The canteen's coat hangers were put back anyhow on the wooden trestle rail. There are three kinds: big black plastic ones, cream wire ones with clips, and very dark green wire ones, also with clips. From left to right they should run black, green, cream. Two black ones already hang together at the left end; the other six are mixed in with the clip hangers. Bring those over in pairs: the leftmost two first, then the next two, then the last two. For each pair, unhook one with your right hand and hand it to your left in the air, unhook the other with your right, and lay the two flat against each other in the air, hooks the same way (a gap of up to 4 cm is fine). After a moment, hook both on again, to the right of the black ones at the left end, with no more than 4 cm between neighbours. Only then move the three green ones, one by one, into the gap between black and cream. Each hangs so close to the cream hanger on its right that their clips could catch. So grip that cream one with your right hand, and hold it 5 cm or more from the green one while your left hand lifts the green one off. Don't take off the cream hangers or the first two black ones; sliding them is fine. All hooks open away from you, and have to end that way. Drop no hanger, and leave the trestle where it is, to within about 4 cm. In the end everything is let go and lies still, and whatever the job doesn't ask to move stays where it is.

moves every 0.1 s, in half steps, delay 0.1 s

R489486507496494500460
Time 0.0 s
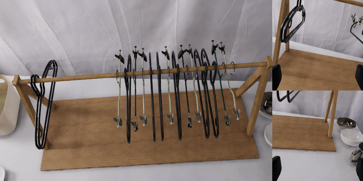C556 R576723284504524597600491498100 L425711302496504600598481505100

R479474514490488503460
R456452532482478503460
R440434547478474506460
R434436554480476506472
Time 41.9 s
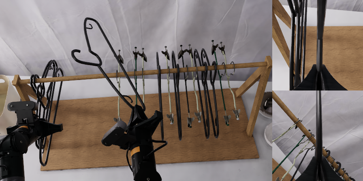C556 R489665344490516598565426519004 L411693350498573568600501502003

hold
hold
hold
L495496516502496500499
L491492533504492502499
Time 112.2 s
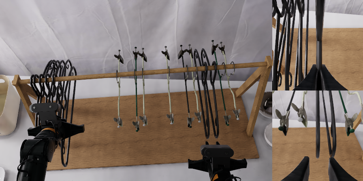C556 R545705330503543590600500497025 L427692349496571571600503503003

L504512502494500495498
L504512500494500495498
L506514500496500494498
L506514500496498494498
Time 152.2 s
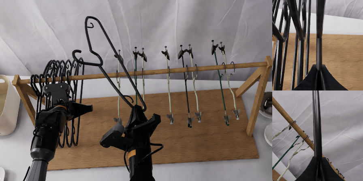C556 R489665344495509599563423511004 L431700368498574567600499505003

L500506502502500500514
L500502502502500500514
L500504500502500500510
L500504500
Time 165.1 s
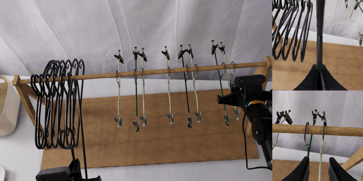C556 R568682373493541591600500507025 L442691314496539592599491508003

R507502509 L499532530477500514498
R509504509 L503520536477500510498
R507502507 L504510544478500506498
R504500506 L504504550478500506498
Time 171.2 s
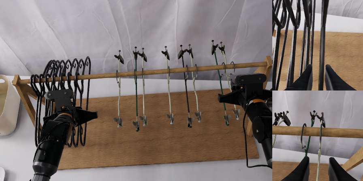C556 R569683374494541591600501507025 L436694359494573568600501507016

L504494480
L505496486
L505500490
L505502492
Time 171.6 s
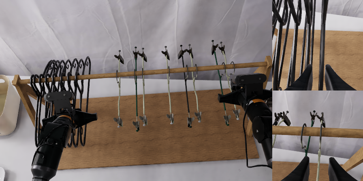C556 R569683374494541591600501507025 L436693357494573568600501507016

L505500492
L505500494
L503500494
hold
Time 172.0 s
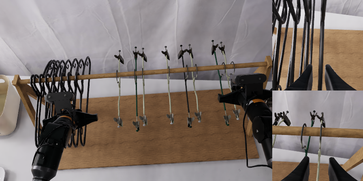C556 R569683374494541591600501507025 L436693356494574567600501507016

hold
hold
hold
hold
R499504514 L516498505504506496520
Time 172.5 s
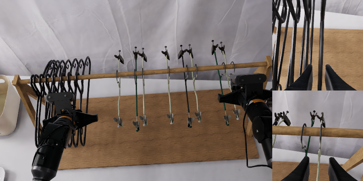C556 R569683374494541591600501507025 L436693356494574567600501507016

R499510530 L533496507507510489520
R498516544 L557490511513518483511
R498522550 L578486516518524478500
R498518542 L590484517522528476500
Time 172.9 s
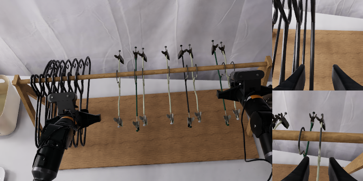C556 R569684379494540591600501507025 L441692356502572570600496502036

R497514532 L596482516522528476500
R496508520 L577484514518522480500
R495504510500498500491 L577484512519522482500
R496500502500500500491 L581482511521522482500
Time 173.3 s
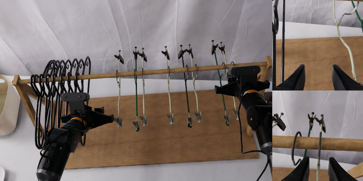C556 R569687385494541591600501507023 L455691358520564575598485487036

R496500498500500500495 L579484511521522482500
R496498498500500500482 L581482511521520482500
R496498498500500500482 L585484511521520482500
R496498498500500500495 L587486511521520484500
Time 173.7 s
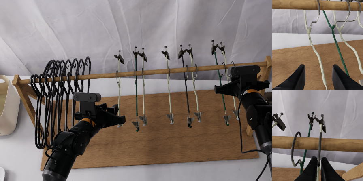C556 R569687385494541591600501507002 L470687359536551578593478471036

R506500500 L589490509521518484500
R514498499 L589490509521516486500
R520498500 L591490506521514486500
R520498500 L561494507515508491500
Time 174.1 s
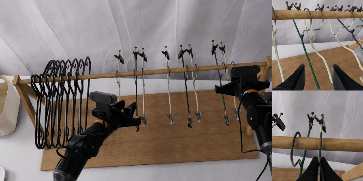C556 R570687385494540591600501507002 L485685359549539578587475458036

R526498500 L559496505513506493500
R530500500 L566494502515506493500
R536500499 L580492501519508492500
R528502500 L560494503514504495500
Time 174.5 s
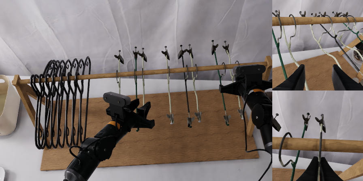C556 R573687385494540591600501506002 L495684358553532578584475453036

R530502500 L558494501514502495500
R532500499 L566490499516500495500
R538500501 L580486495519500492500
R530500500 L558488497516498495500
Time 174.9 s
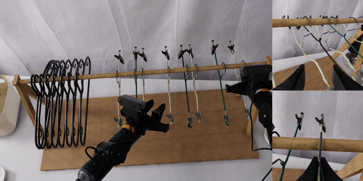C556 R578687385494540591600501506002 L506684356557525578582477447036

R530502500 L556492495514494497500
R534502499 L562494493512492499500
R540502501 L573496488514492499500
R532502501 L553500492510494501500
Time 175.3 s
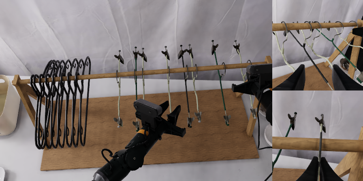C556 R584687385494540591600501506002 L519683353557517580582480446036

R528502500 L551506490510490501500
R528502500 L557508487510488503500
R532502499 L569512482510484503500
R524500500 L549510486506488503500
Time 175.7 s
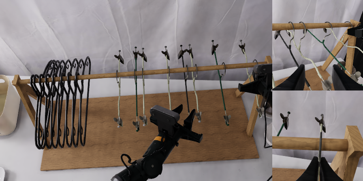C556 R588687386494540591600501506002 L528684350555514583583484447036

R514500499 L547516486506486503500
R504500498 L553520484506482505500
L551524486506482505500
L556536477505482510500
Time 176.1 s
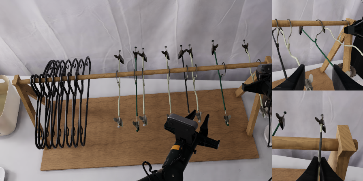C556 R590687386494540591600501506002 L538686346549511586587487452036

L556542479503480510500
L545540484503480510500
L541546485503480510500
L535544487503480510500
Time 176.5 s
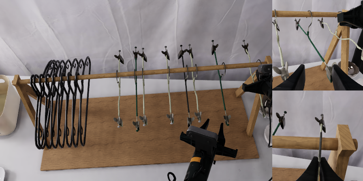C556 R590687385494540591600501506002 L548692341541512590591493459036

L531542489503482508500
L525538490501484508500
L518528495500488506500
L512524495500490506500
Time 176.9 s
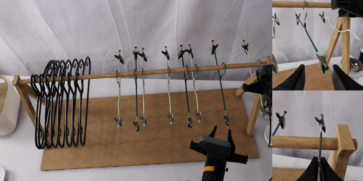C556 R590687385494540591600501507002 L554699339533512594594497467036

L510520497500492504500
L510520497500492504500
L508520497500492504500
L508520495500492504500
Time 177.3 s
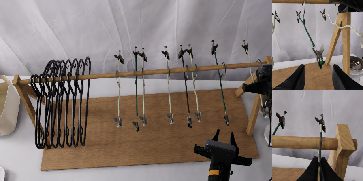C556 R590687385494540591600501507002 L556701338530512595595499470036

L508518495500494504500
L508516497500494504500
L504512500
L500510502
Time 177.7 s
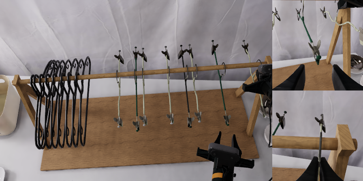C556 R590687385494540591600501507002 L557703337527512595596500472036

L498508502
L498506502
L498506502
L498504502
L498504502
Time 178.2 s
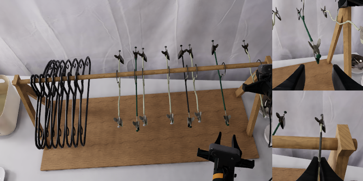C556 R590687385494540591600501507002 L557704337526512596596501473036

hold
hold
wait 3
L501504518
L505506534
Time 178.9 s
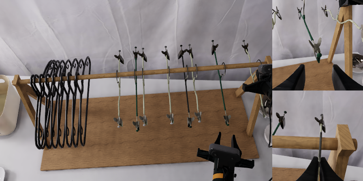C556 R591687385494540591600501507002 L557704337526512596596501474036

L509510555
L510512573
L512512571
L513510561
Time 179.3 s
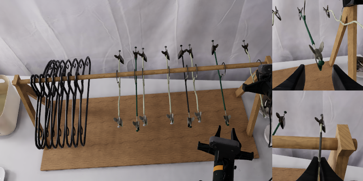C556 R591687385494540591600501507002 L559706346524511596597501475036

L514508543
L513504533
L498502520500500500500
L485500513500496500500
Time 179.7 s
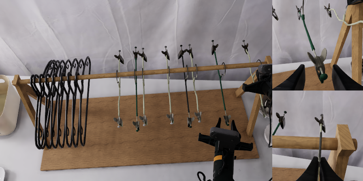C556 R591687385494540591600501507002 L560707352524512596597502475036

L477500510500492500491
L473496508500488498491
L470490506502488498494
L476488506502490498500
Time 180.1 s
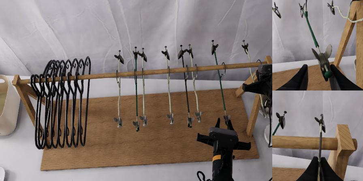C556 R591687385494540591600501507002 L558709352521513597598503478028

L478490504502492498495
L478490504502492498500
L478490504502492498500
L482488501502494498500
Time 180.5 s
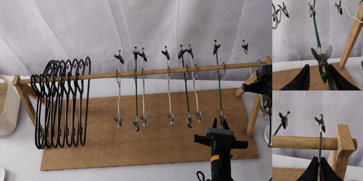C556 R591687385494540591600501507002 L555709353516513598599502484023

L488488503
L492488503
L496490502
L496490502
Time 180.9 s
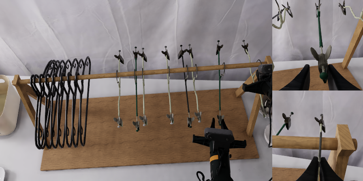C556 R591687385494540591600501507002 L554709353514513598599502485023

L496490502
L496490502502500498478
L496494502502500498478
L498496502500500500489
L498496502500500500489
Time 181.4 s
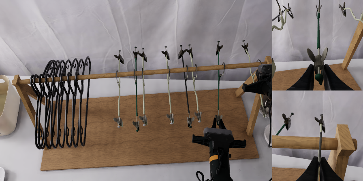C556 R591687385494540591600501507002 L553708353514512598599502485012

L498496502500500500489
L498496502
hold
hold
hold
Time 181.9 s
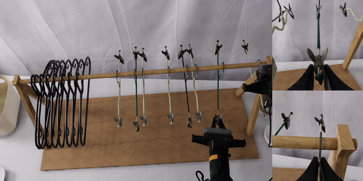C556 R591687385494540591600501507002 L553708353514512598599501486012

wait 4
L500484498
L498466498502502500490
L497452490
L495446484504502498490
L496454472
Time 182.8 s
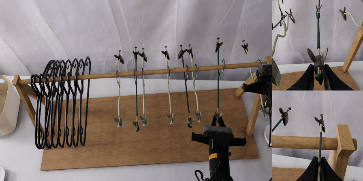C556 R591687385494540591600501507002 L552703353514512598599502485012

L499466460
L498474452
L496480446500498500490
L498508450502498502490
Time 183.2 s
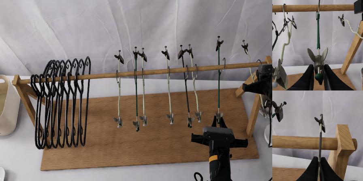C556 R591687385494540591600501507002 L551697348515511598599501485012

L501532458
L500558470504500504490
L498572480506500505490
L493580485504498504490
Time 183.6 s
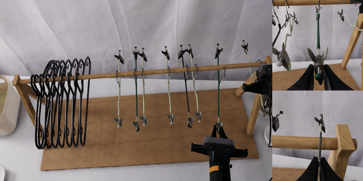C556 R591687385494540591600501507002 L550702342514511598599503485012

L487584485500498502490
L489574487
L481578488496498500490
L473578486496498500490
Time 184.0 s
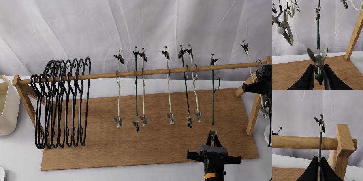C556 R591687385494540591600501507002 L547715341513513598599505486012

L467584487494496499490
L473558490
L465548489496496496490
L453548488496498498490
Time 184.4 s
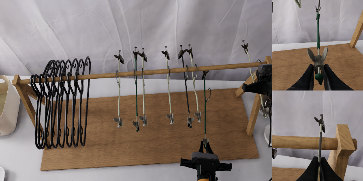C556 R591687385494540591600501507002 L542727340511517598599504488012

L443558485496496498490
L459542489
L451530492498496496490
L435518493500496496490
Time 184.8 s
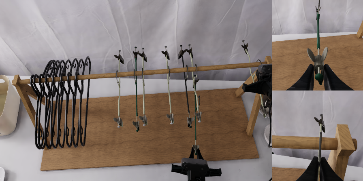C556 R591687385494540591600501507002 L535735337510521597599504489012

L419518495498494494490
L411514497498494494490
L409510498500492494490
L407504498500492494490
